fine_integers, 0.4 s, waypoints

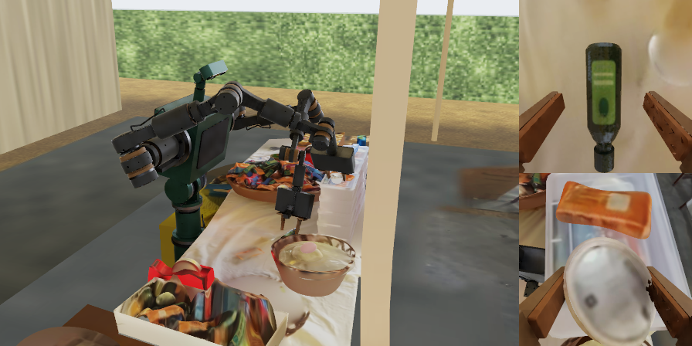R 549 0 275, 4 58 -82, 100 -7 -1, 48. L 380 9 38, -7 -31 -95, -97 22 0, 55. Camera 865 -1682 906, -32 88 -34, 94 34 0
54930,47,27531,-19405,-18093,-6101,4786,38025,916,3832,17933,-22547,2933,5540

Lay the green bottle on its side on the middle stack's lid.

54824,168,26904,-19398,-18090,-6113,6716,37890,807,1851,17970,-22586,2867,1145
